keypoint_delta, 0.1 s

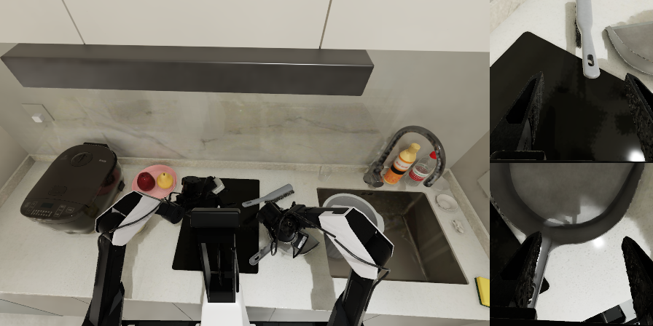R 156 834 351, 24 92 32, 81 -1 -58, 64. L -58 828 506, 80 42 42, 47 -2 -88, 64. Camera 989, 0 77 63, 100 0 0

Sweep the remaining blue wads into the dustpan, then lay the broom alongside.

R543495502488495511501499515 L484484504494519494488518501
